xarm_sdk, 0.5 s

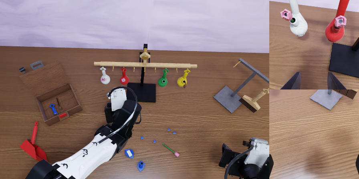R 203 -299 184, 76 -15 -63, -20 -98 0, 96. L 395 117 143, 84 17 -51, 20 -98 0, 35. Camera 66 59 849, 47 -1 -88, 1 -100 2
right.set_servo_cartesian([202.9, -299.1, 184.0, -179.7, -51.2, -11.7])
right.set_gripper_position(846)
left.set_servo_cartesian([394.9, 117.4, 143.4, 179.5, -59.3, 11.7])
left.set_gripper_position(307)

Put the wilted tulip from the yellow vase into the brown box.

right.set_servo_cartesian([202.9, -299.1, 184.0, -179.6, -51.1, -11.8])
left.set_servo_cartesian([399.2, 52.9, 160.5, 178.3, -62.5, 11.1])
left.set_gripper_position(315)
